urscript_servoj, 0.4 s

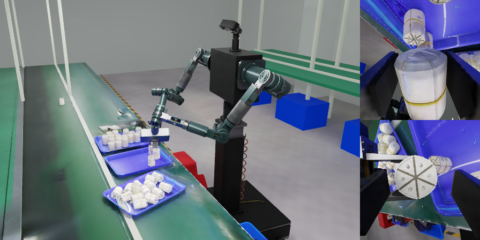R joints -63 81 51 -101 33 69 65, 488 5 168, 42 59 -69, -17 -70 -70, 57. L joints -119 -105 110 -77 -42 96 -111, 502 46 135, -17 -69 -70, 97 -23 0, 40. Camera 950 1675 884, -32 -88 -34, -94 35 0
servoj([-1.0977, 1.4200, 0.8871, -1.7558, 0.5685, 1.2084, 1.1415]) # right
rq_move(73) # right
servoj([-2.0843, -1.8268, 1.9196, -1.3361, -0.7374, 1.6802, -1.9338]) # left
rq_move(128) # left

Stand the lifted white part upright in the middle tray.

servoj([-1.0776, 1.4572, 0.8769, -1.6590, 0.5795, 1.1745, 1.0969]) # right
rq_move(72) # right
rq_move(164) # left
